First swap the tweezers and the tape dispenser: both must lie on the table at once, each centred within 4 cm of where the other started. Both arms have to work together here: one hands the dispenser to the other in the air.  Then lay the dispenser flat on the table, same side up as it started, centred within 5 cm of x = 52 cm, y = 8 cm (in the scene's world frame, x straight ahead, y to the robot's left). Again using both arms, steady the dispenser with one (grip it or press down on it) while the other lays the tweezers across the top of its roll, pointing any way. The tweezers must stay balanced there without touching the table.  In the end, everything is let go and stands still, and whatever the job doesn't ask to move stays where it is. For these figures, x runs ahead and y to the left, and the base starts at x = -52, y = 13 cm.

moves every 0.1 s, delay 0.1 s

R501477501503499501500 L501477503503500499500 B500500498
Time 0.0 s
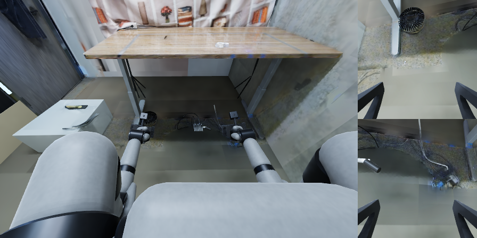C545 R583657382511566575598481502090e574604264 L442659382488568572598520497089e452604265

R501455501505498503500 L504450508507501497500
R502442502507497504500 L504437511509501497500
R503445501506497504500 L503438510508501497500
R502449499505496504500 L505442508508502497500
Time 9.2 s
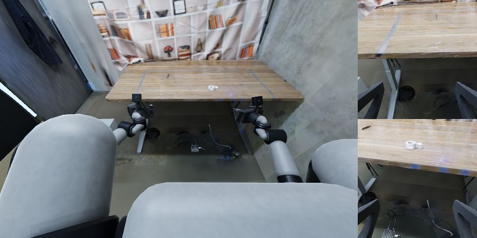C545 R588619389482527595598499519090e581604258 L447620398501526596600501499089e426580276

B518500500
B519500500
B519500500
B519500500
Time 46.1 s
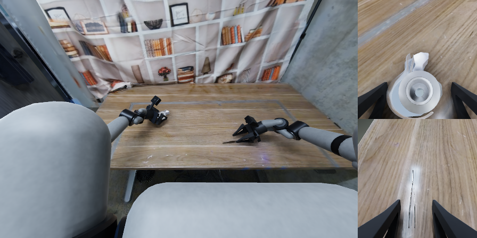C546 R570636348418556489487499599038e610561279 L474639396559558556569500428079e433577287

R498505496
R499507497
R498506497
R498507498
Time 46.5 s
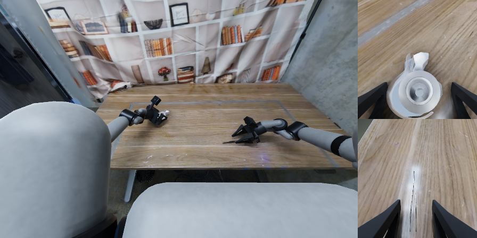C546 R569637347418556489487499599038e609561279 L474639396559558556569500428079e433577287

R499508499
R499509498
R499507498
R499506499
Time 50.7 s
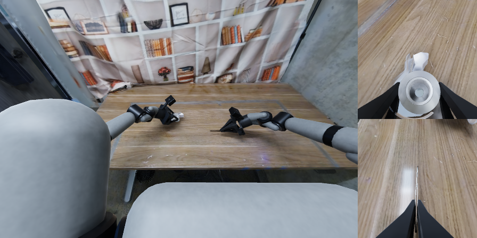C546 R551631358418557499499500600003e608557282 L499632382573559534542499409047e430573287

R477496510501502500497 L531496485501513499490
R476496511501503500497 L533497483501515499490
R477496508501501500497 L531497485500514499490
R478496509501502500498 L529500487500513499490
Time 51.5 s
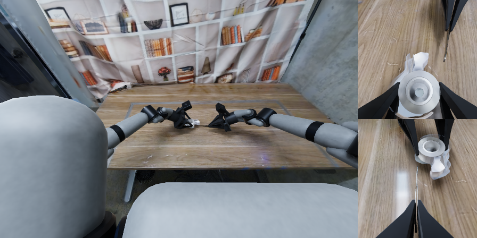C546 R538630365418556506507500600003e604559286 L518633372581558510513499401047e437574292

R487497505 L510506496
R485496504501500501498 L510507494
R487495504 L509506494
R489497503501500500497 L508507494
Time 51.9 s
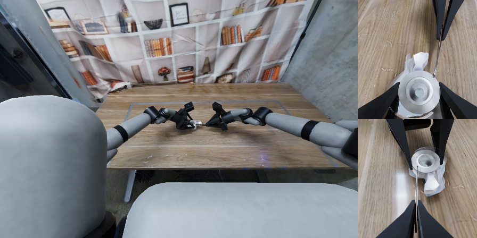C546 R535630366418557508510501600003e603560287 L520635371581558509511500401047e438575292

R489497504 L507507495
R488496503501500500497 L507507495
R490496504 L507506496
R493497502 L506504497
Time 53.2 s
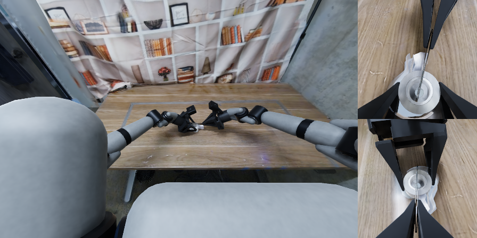C546 R531629368418557509511500599003e602560288 L523638369581558508510499401047e440577292

hold
L501501500
L500502500
L500503500
L500504500
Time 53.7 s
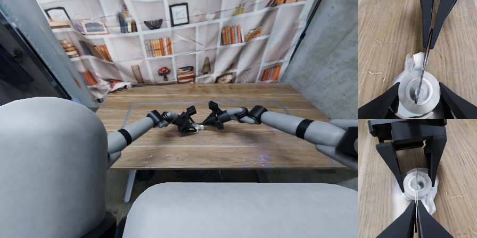C546 R531629368418557509511500599003e602560289 L523639369581558508510499401047e440578292

L500504500
L501503500
L499504500
L499506499
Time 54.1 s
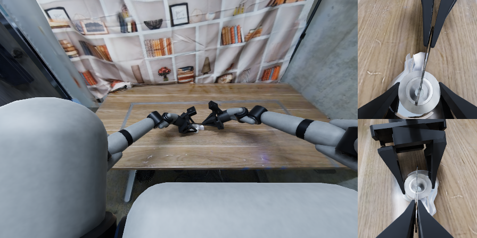C546 R531629368418557509511500599003e602560289 L524639370582557508510500401047e441578292

L498507498
L500500500500500500490
L500500500
hold
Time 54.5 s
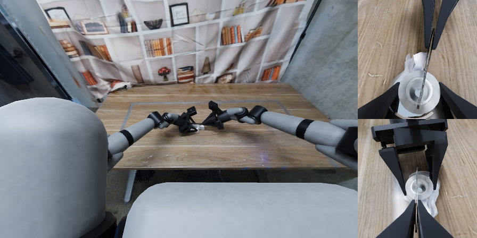C546 R531629368418557509510500599003e601561289 L524639370582556509510501400047e442579292

hold
hold
L499502499
L499502499
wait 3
R497501500
R495503501
R493504502
R495505503
R496505503
R496506502
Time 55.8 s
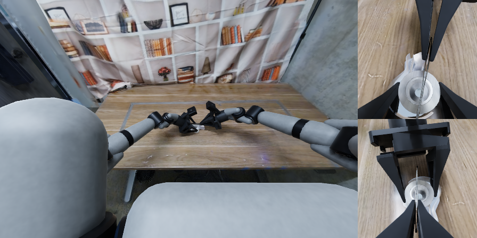C546 R528630368418557508509499600003e600562290 L524639370582556509510501400047e442579292

R495506503
R495505503
R496504503
R499505503
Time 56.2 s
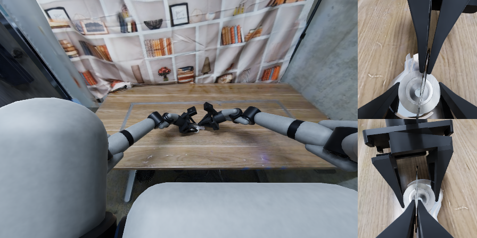C546 R525632369418557508509499600003e598563291 L524639370582556509510501400047e442579292

R501508502
R501507501
R500505501
R501504502
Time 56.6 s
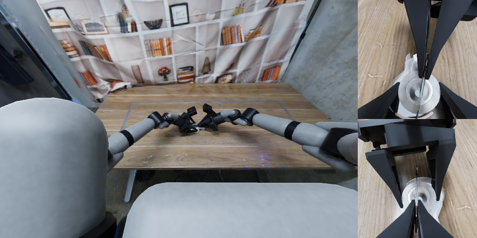C546 R525635369418557508509500600003e597565291 L524639370582556509510501400047e442579292

R501505502
R501506501
R501505501
R502507500
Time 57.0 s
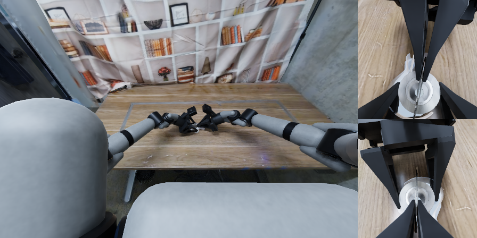C546 R525635370418557508510499600003e597566291 L524639370582556509510501400047e442579292

R500500500500500500498
R500500500
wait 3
R500500500
R500499500500500500517
R501499500500500500517
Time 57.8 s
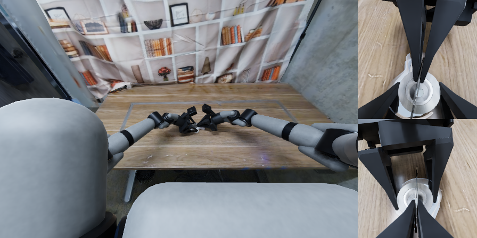C546 R525636370418556509510499600007e596566292 L524639370582556509510501400047e442579292

R501500500500500500514
hold
hold
hold
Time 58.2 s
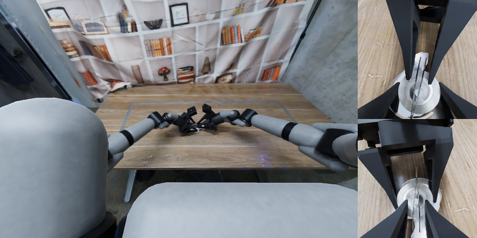C546 R525635370418556509510498600020e597565291 L524639370582556509510501400047e442579292

hold
R503494500
R505490499 L500500500
R508487499
R508485500
R514482499 L499500500500500500526
R521480497 L499500500500500500526
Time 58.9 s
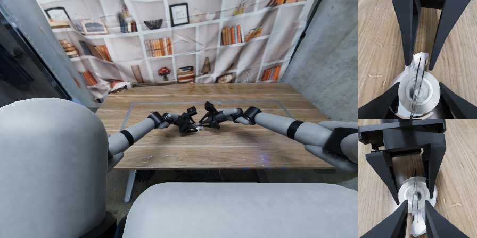C546 R528630370418556509510498599020e600562290 L524640370582556509510501400049e442579292

R527480497 L500499500500500500523
R527480497 L502495500500501500506
R525478497 L502496500
R524478497 L502497500
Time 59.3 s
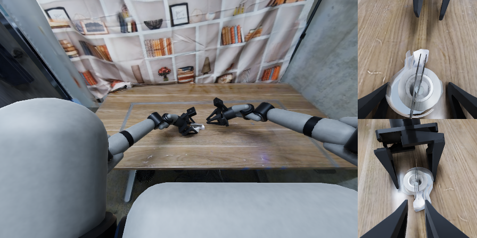C546 R539624368418557509510499599020e605557287 L524641370582557509510501401071e441579292

R515485499 L495494499
R505492501 L488491498
R498496499 L482490499
R497497499 L481489500
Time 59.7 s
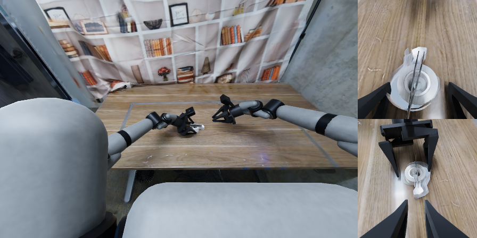C546 R543621368419557509511499599020e607554285 L520639369582557508510500401071e439578291

R497497499 L478484500
R497496499 L477480500
R497497499 L478480502
R499498499 L486487503
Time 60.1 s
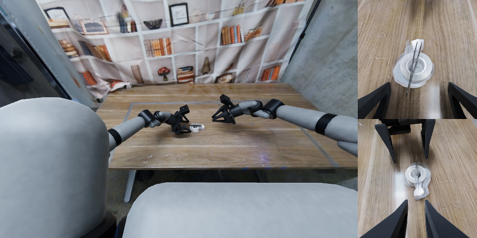C546 R543620368418557509510499599020e607554285 L512634368582557508510500401071e433574289

L490489502
L490487501
L489487502
L490489503
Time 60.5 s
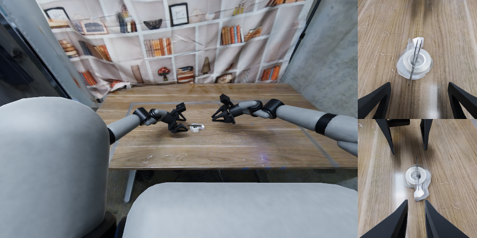C546 R543620368418557509510499599020e607554285 L509631368581557508510500401071e430571288

L492490501
L493489501
L493490502
L493490503
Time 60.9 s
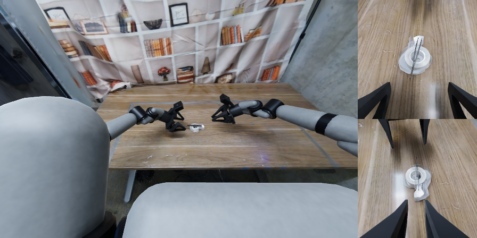C546 R543620368418557509510499599020e607554285 L506629367581557508510500401071e428570287

L494491502
L496493503
L498494503
L499495502
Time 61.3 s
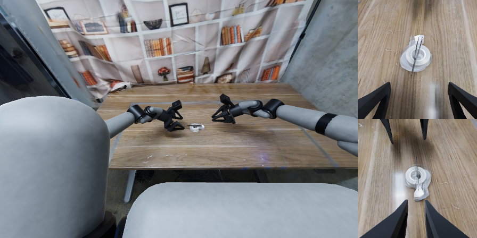C546 R543620368418557509510499599020e607553285 L505628367581558508510500401071e428569287

L499495502
L499495503
L499495503
L499496502
L500497501
hold
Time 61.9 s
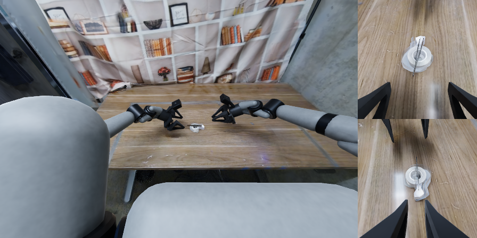C546 R543620368418557509510499599020e607553285 L505627368582557509510500401071e427569287

hold
hold
hold
hold
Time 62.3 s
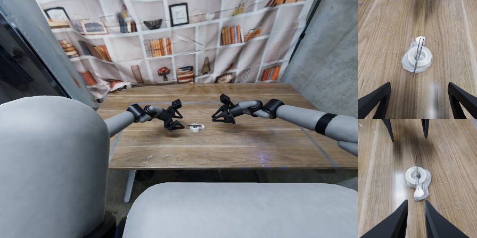C546 R543620368418557509510499599020e607553285 L505627368582557509510500401071e427569287

hold
hold
hold
hold
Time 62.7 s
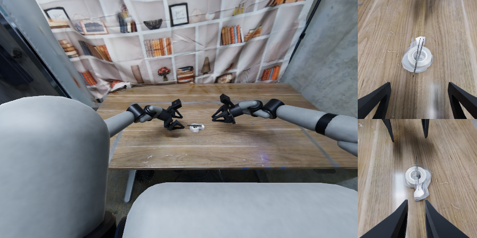C546 R543620368418557509510499599020e607553285 L505627368582557509510501401071e427569287

hold
hold
hold
hold
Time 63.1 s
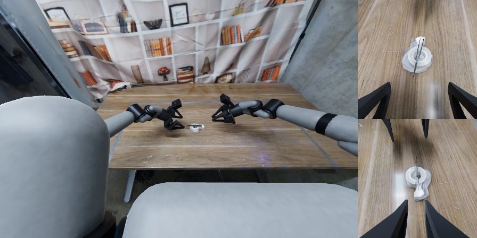C546 R543620368418557509510499599020e607553285 L505627368582557509510501401071e427569287

done
